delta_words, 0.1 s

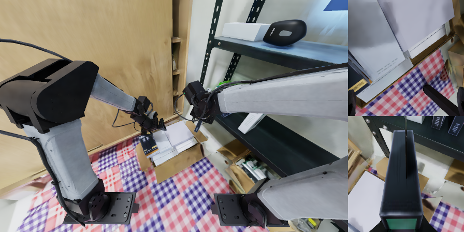R 152 358 355, 30 73 61, 85 8 -52, 14. L -100 492 345, 46 89 8, 89 -46 3, 98. Camera 863, 0 72 70, 100 0 0

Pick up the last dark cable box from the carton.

R right 34 up 30 near 5 tipaway 9 cw 11 tipright 8 close 14 L left 36 down 2 away 7 tipnear 2 ccw 11 tipleft 10 open 1
